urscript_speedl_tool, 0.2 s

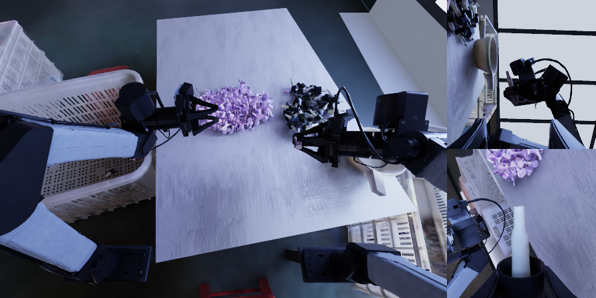R 195 394 229, -79 49 36, 35 85 -40, 29. L -28 379 303, 99 1 12, 1 -100 2, 45. Camera 572, 0 89 46, 100 0 0

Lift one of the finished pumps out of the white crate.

speedl(in_tool([-0.058, -0.091, 0.256, 0.56, -0.41, -0.32]), a=5) # right
rq_move(255) # right
speedl(in_tool([0.002, -0.001, -0.002, 0.02, -0.23, -0.01]), a=5) # left
rq_move(136) # left
